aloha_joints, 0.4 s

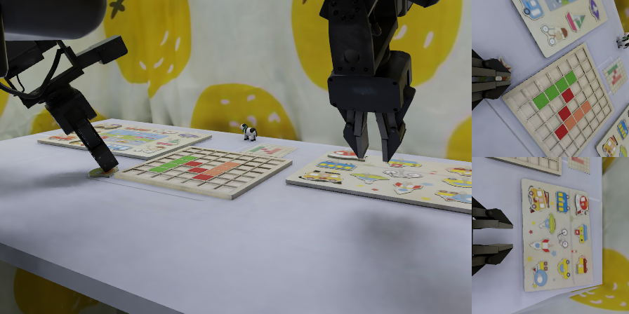R joints 41 -24 -24 -147 -60 72 -29, 240 -306 87, 50 0 -87, 0 -100 0, 25. L joints 30 42 -27 -143 40 58 33, 178 112 23, 43 -25 -87, -50 -86 0, 7. Camera -329 -446 218, 83 50 -25, 52 -85 0
[0.530, 0.725, -0.475, -2.487, 0.703, 1.011, 0.578, 0.06, 0.715, -0.416, -0.414, -2.562, -1.049, 1.259, -0.500, 0.23]

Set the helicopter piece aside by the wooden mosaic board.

[0.532, 0.724, -0.466, -2.503, 0.716, 1.025, 0.587, 0.20, 0.715, -0.416, -0.414, -2.562, -1.049, 1.259, -0.500, 0.24]
